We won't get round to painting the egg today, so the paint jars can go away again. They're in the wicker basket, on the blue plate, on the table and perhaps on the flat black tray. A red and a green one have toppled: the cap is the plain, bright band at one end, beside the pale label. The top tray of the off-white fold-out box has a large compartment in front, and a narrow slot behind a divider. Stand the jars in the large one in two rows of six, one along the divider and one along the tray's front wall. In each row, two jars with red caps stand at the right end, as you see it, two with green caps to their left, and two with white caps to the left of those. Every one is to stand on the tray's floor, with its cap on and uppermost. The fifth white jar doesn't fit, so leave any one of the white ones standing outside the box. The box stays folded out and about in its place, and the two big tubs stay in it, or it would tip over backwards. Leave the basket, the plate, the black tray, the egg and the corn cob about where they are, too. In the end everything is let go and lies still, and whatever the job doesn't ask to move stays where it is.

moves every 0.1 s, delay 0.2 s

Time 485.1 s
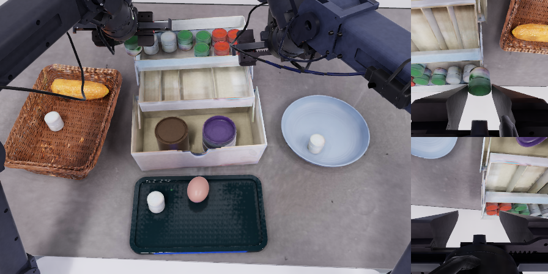C557 R533626377489576564401499484081 L467627389499583556400500499032

R538494488506495502500 L533509512501495501490
R523496492504496501500 L519507509500497501490
R513498493502496501500 L510505506500497501490
R504498496501497501500 L502502503
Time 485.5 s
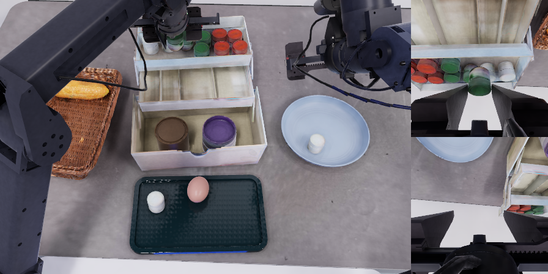C557 R550625371487572568402500481087 L483630393498583556400500496032

R500498498 L498501501
R498498498 L497500500
R498498498 L498500501
R498498498 L498498501
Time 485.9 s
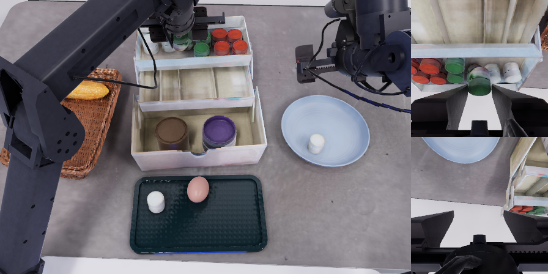C557 R552625371486571569402500480087 L484631394497583555400500494032

R498499498 L498498501
hold
hold
hold
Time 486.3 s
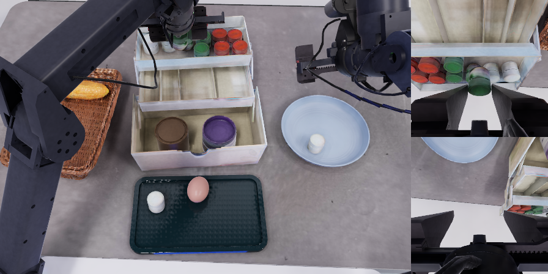C557 R551624370485571568402499479087 L483630394496583556400500493032

hold
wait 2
L501505500
L501510501498500501490
L501515501496500500490
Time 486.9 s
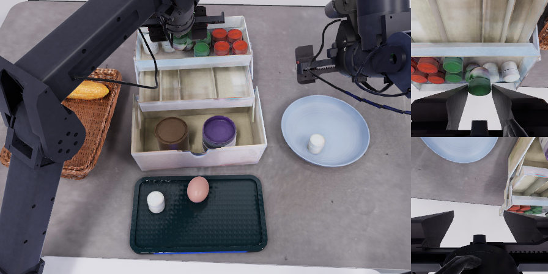C557 R551624370484571569402499479087 L483631394495583556400499493032

L501518501495500499490
L502519500495501499490
L502518500495501499490
L506513501497501498490
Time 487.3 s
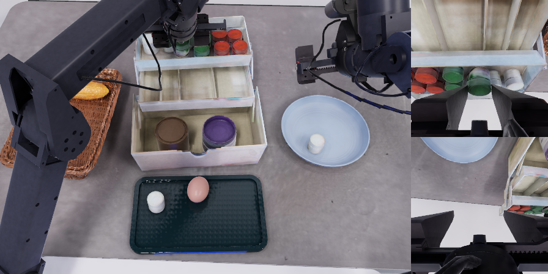C557 R551624370484571569402499479087 L484637394494585552400498493032

L509509500
L508504500
L507503500
L504502500500500499514
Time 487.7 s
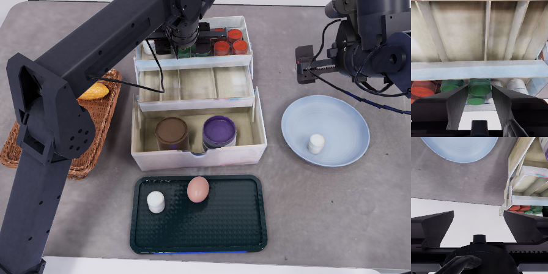C557 R551624370484571569402499479087 L485641394495587549400497494032

L503501501500500499506
L501501501
L500501500
L500497497
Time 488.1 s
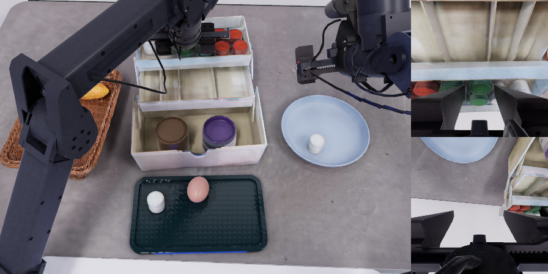C557 R551624370484571569402499479087 L486641394495587550400498493039

L500492496
L501486493
L501481491
L501478489
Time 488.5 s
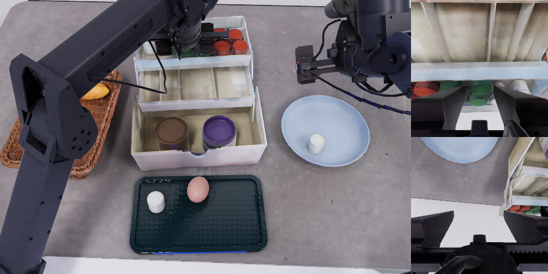C557 R551624370484571569402499479087 L486640393495587550400498493038

L500477489
L481481487499499500500
L463488485498497501500
L444494486499489500500
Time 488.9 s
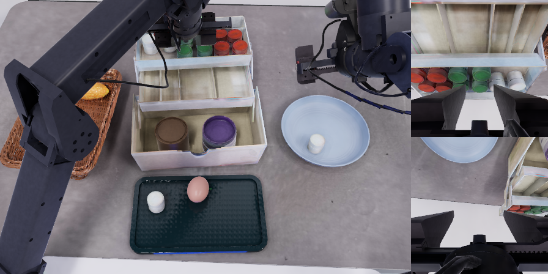C557 R551624370484571569402499479087 L485632389496587549400499493038

L435498488500482498500
L433505487500475498517
L432510487500471498517
L434515487500468498510
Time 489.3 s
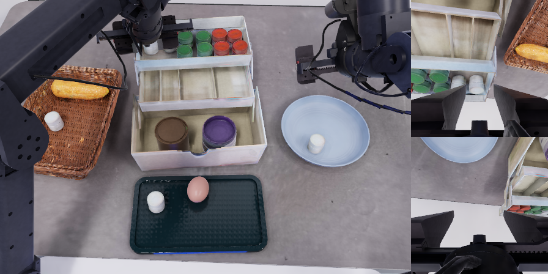C557 R551624370484571569402499479087 L461632384486588545404498473045

L435518488501466498500
L436523488501465498500
L437526488501466499500
L442530490501470499500
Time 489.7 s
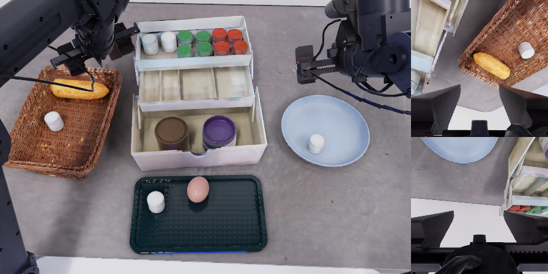C557 R551624370484571569402499479087 L436640380470589534424498436055

L447532491502473500500
L458531494502480500500
L467529496501485500500
L479521498501492500500
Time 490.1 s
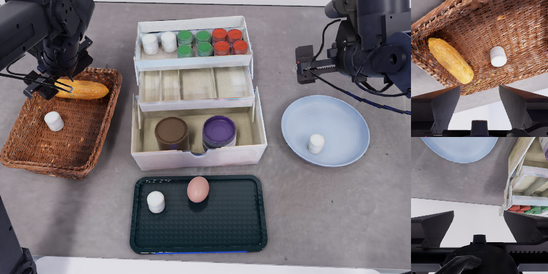C557 R551624370484571569402499479087 L415653377460589521451499413055

L488514499501496501500
L495506500
L497502499
L498500498
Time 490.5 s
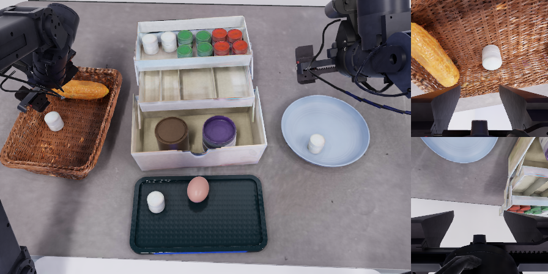C557 R551624370484571569402499479087 L410659377459589519458500409055

L498500498
L498499498
L498499498
L499500498
L499500498
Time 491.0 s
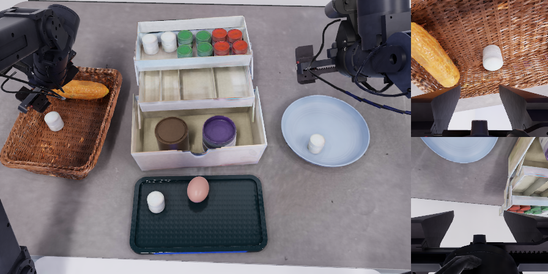C557 R551624370484571569402499479087 L409659377459589520458500409055

hold
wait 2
L501504494
L501509488
L501520487
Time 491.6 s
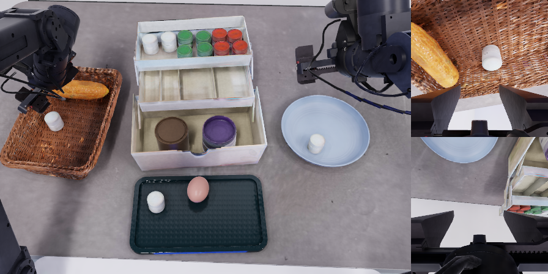C557 R551624370484571569402499479087 L409660375458589519458500409055

L501528490
L501524496
L501515502
L501508504501500499465
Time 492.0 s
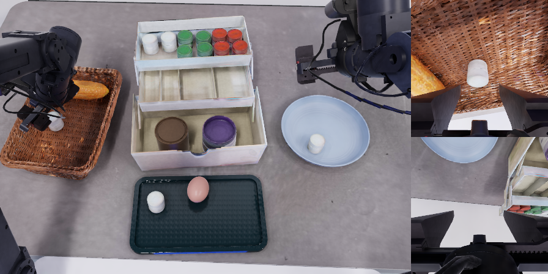C557 R551624370484571569402499479087 L409669370458589518458498409055

L501505501500500499465
L501502501500500499478
L501502501500500499487
L501502501500500499487
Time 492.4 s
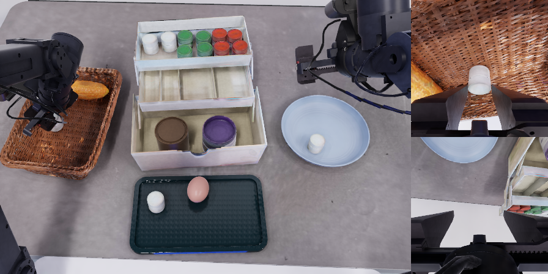C557 R551624370484571569402499479087 L409670371458589519458499409033

L502503501500501499487
L502497501
L502490501
L509477504500502499490
L516465508500504500490
L528454512500512500490
L534448513500519501490
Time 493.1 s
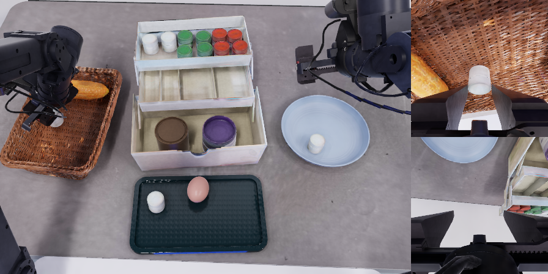C557 R551624370484571569402499479087 L412663373459589520456500410033

L540447514499526501490
L543449515499530501490
L548456515498533502490
L551461516498534502490
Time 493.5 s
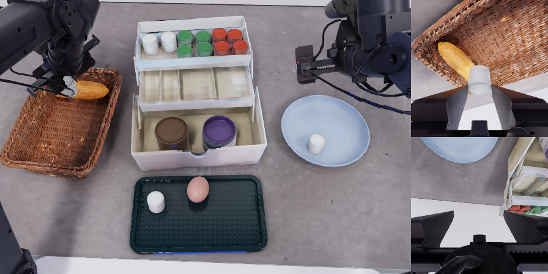C557 R551624370484571569402499479087 L427643380467588533432502427033

L557470517498534502490
L560477517499534502490
L562488517499531502490
L561495518499528501490
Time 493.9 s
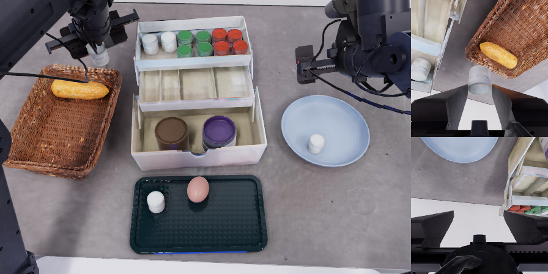C557 R551624370484571569402499479087 L449630386482588545407500462033

L551503515499521501490
L542507512499515501490
L528506508499508501490
L518505505499504500490
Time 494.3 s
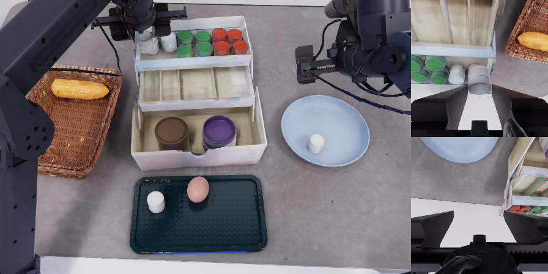C557 R551624370484571569402499479087 L469629392494588548401499490033

L508503502
L503501501
hold
hold
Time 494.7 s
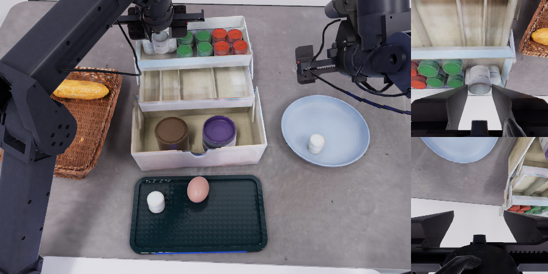C557 R551624370484571569402499479087 L474631393495588547400498493033

hold
L502503502
L502507504
L502514504499500499490
L501519502498500499490
L502518502
L503513502499500499490
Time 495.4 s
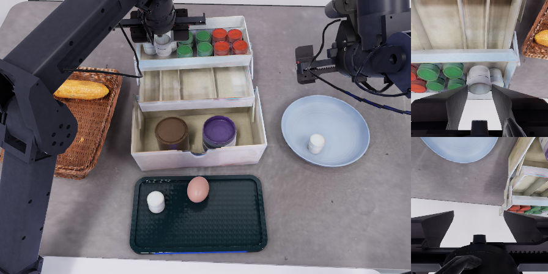C557 R551624370484571569402499479087 L475636393496589545400499494033

L507507502
L510506501
L508506501
L507504501
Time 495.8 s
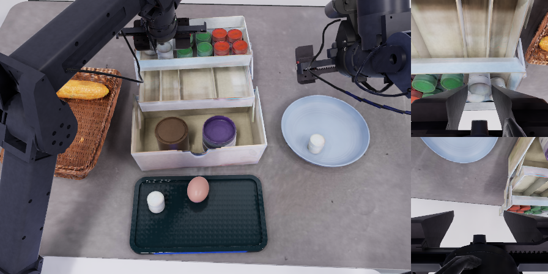C557 R551624370484571569402499479087 L476640394496590544400499493033

L503501502501499500514
L501500502501499500505
L500500501
L499500500
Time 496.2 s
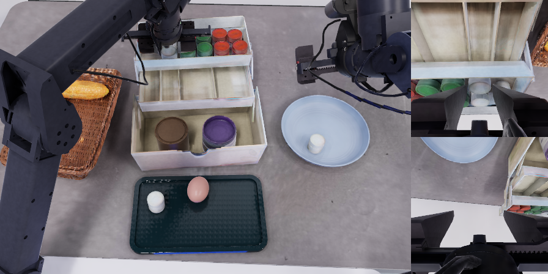C557 R551624370484571569402499479087 L477641394496590544400499494041

L499496498
L499491497
L500484494
L500480492
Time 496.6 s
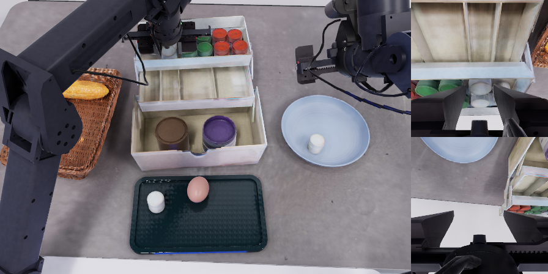C557 R551624370484571569402499479087 L477641393496590544400499493038

L499478490
L499478489
L498489475499502501500
L497501461497504501500
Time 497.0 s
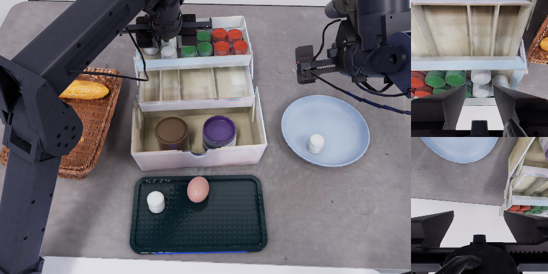C557 R551624370484571569402499479087 L478633391497590544400500493038

L499513450496510500500
L500521445495515498500
L501526443495519498517
L501527444496521499517
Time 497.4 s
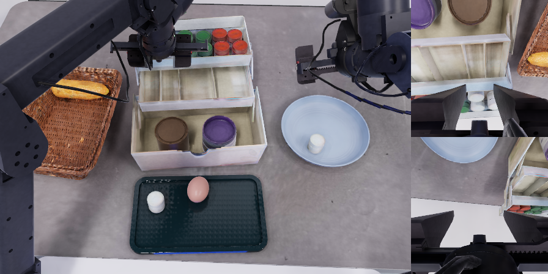C557 R551624370484571569402499479087 L475638371499593538400497504038

L502528445499523499510
L501529445501523498500
L501528448503521497500
L501527451505519497500
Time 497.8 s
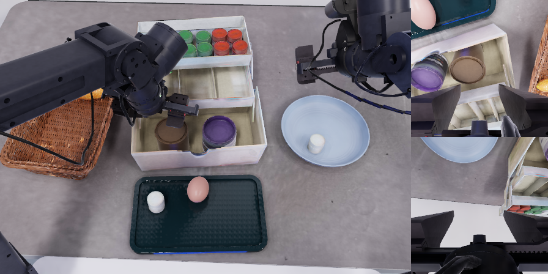C557 R551624370484571569402499479087 L473651348508594532405497531054

L502522461505514496500
L502517469504510496500
L502510481503505497500
L501506488502503498500
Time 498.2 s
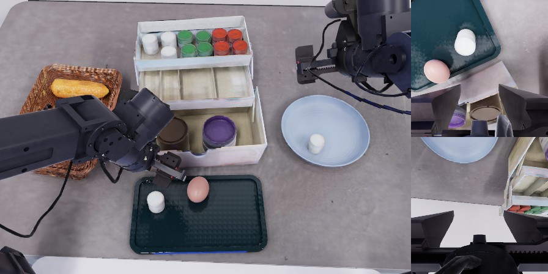C557 R551624370484571569402499479087 L471661331517593533413498548054

L501501495
hold
L501498501
hold
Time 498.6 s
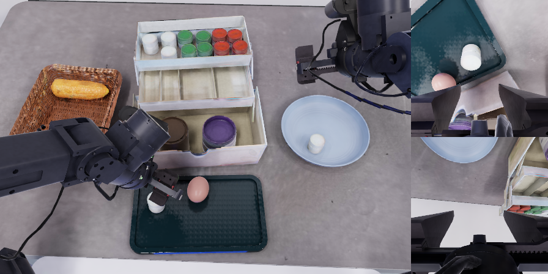C557 R551624370484571569402499479087 L471663328519592534414499551054

hold
hold
hold
hold
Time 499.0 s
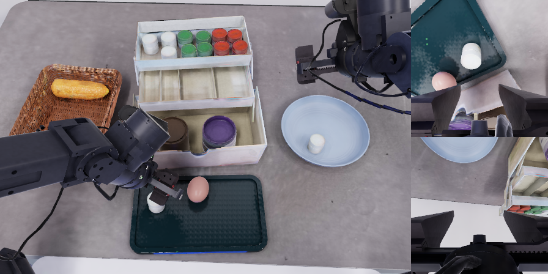C557 R551624370484571569402499479087 L472662328519592534414499551054

hold
L500505494
L500510489
L500520487
L501528489
L501524494
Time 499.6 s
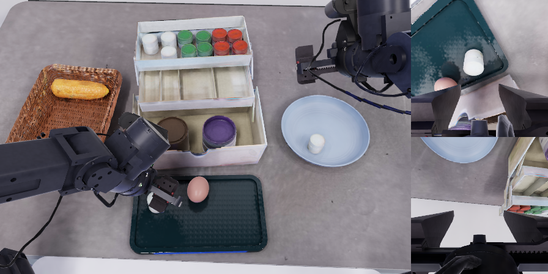C557 R551624370484571569402499479087 L471666324519592534414499552054

L502516499
L502506502501499499465
L501503501501499499465
L500501501500499500478
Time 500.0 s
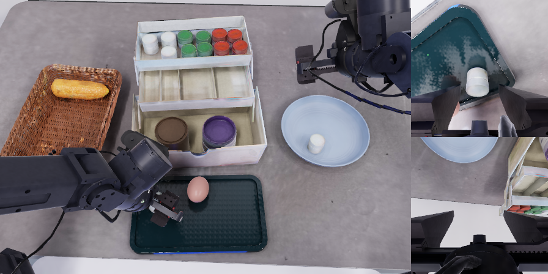C557 R551624370484571569402499479087 L471673323519592534414499551041

L500501500500500500487
L499501500500500500487
L499501500500500500487
L500495500
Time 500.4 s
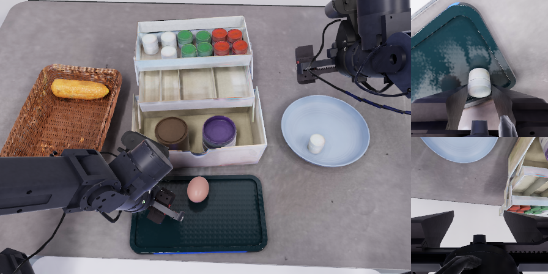C557 R551624370484571569402499479087 L472673323520592535414499551033

L500489499
L500475507
L501465515500499500490
L500454527500495500490
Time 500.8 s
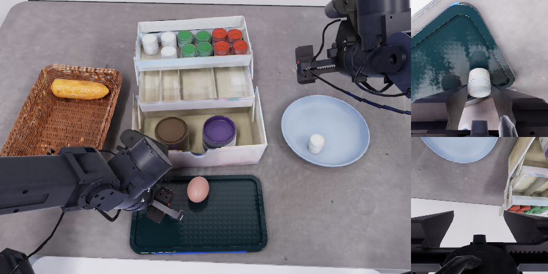C557 R551624370484571569402499479087 L472669323520592535414499550033

L498449534499491501490
L494451543498487501490
L491456547498485501490
L489463552498483501490
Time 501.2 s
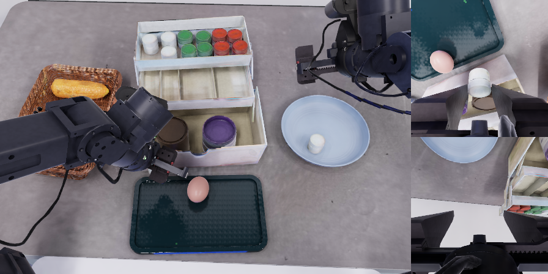C557 R551624370484571569402499479087 L473650338517591538408500540033

L489466555499482501490
L487472559499481501490
L486476561498481501490
L486484560498483501490
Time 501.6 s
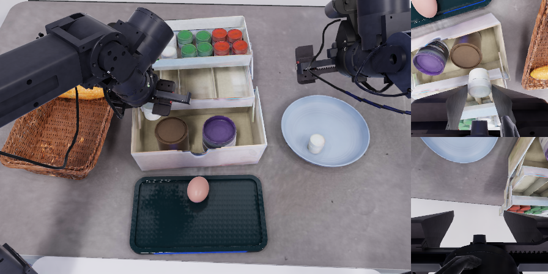C557 R551624370484571569402499479087 L471635361508591541401501517033

L487490558498485502490
L489496548498489502490
L491501539498492501490
L493504524498496501490
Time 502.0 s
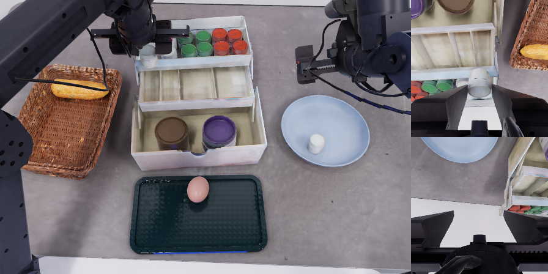C557 R551624370484571569402499479087 L468630385499591542400500497033

L496505515
L497504506
L499503501
L499502499
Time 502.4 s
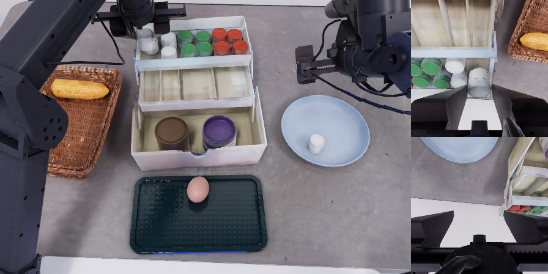C557 R551624370484571569402499479087 L466630393497591541400500492033

L500502500
L500502500
L500502500
L500502500
hold
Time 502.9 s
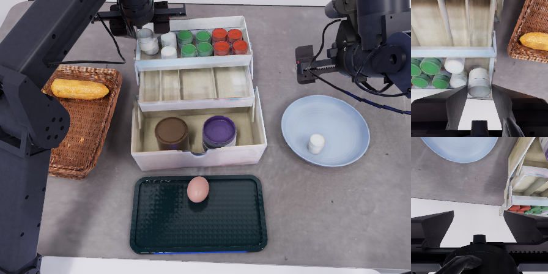C557 R551624370484571569402499479087 L466630393497591540400500493033

hold
hold
hold
L501505501
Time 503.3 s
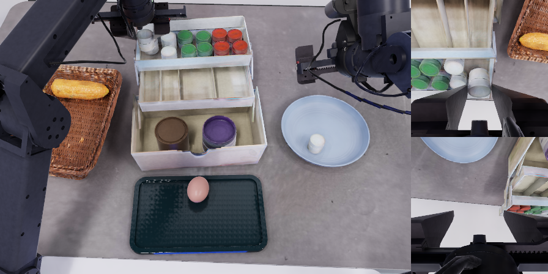C557 R551624370484571569402499479087 L466631393497592540400499493033

L502510501
L502515501
L501514502
L502512503
L502510503
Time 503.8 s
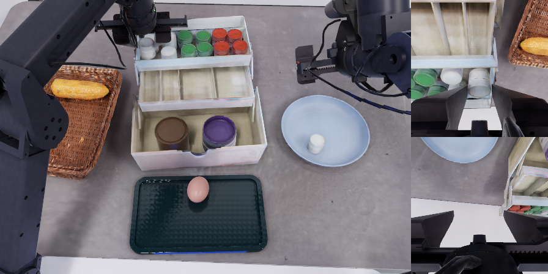C557 R551624370484571569402499479087 L466638392496592538400498493033

L503506501
L503503500
L503500500
L503499500
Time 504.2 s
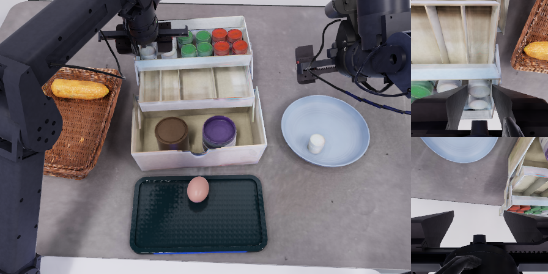C557 R551624370484571569402499479087 L466642392496592539400498493033

L502499500501499499514
L501499500501499500505
hold
hold
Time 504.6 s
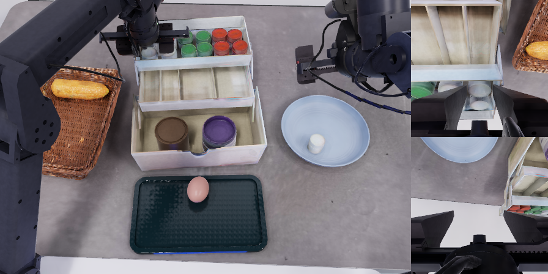C557 R551624370484571569402499479087 L467642392496592539400499493041

L501494499
L500490497
L500485494
L500482492
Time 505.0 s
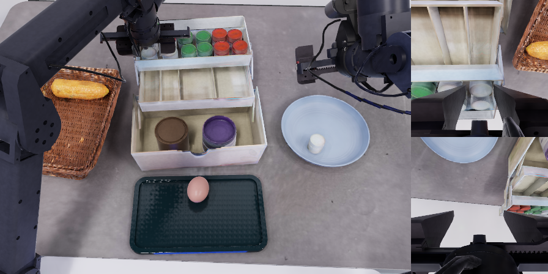C557 R551624370484571569402499479087 L467641392496592540400499494038

L500479490
L500478489
L486479484504504500500
L473482479508509500500
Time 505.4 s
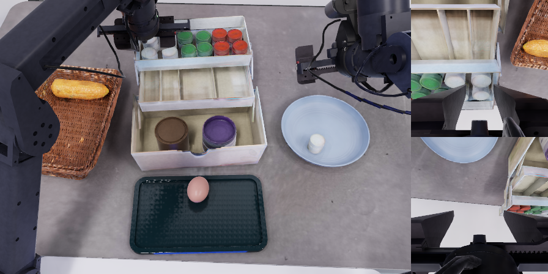C557 R551624370484571569402499479087 L468634389497592540400499494038

L464480484515515499500
L461481491520519499500
L465484495519518499540
L471485497517515499540
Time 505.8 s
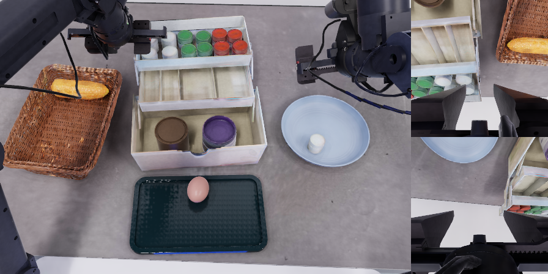C557 R551624370484571569402499479087 L454629381504585552400500507038

L482490499510510499536
L490493499505506500517
L497496500502504500506
L501497499
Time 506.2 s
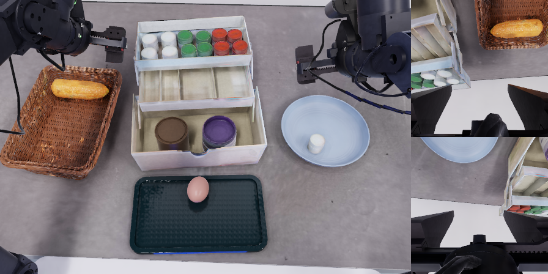C557 R551624370484571569402499479087 L444625380511577563402499518087

L502497500
L501497500
L501498500
L502497500
